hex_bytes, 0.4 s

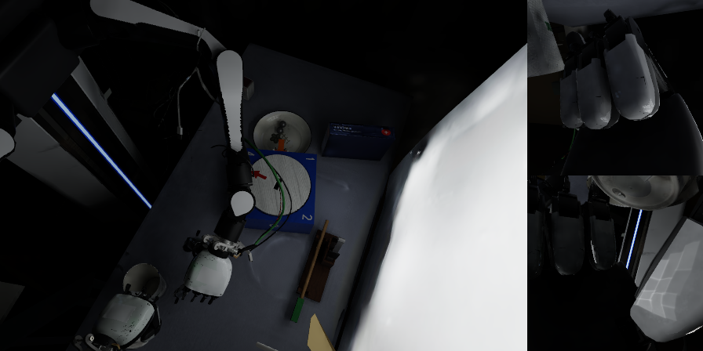R -273 812 10, -43 89 13, -39 -6 -92, 85, tips 39 127 73, 44 14 81, 26 77 10, 41 75 -2, 54 74 -18. L -191 869 137, -90 42 13, -14 1 -99, 88, tips 34 -126 78, 35 -12 82, 23 -72 14, 36 -75 1, 53 -72 -12. Camera 948, 0 91 41, 100 0 0

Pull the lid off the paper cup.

A717969538E08C092232D8008008008008008008008008008008008008008008008126F378381EA6F84D146800800800800800800800800800800800800800800800
